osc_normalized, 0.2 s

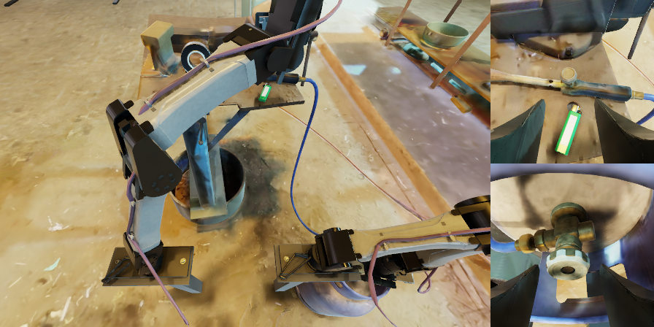R 9 -456 503, 0 3 -100, -97 23 0, 62. L 429 -102 1094, 98 1 -21, 1 -100 -1, 50. Camera -113 -20 1352, 58 -2 -81, -2 -100 1

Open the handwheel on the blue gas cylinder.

[0.000, 0.001, -0.011, 0.000, 0.000, 0.000, -0.44, 0.000, 0.000, 0.000, 0.000, 0.000, 0.000, -0.18]
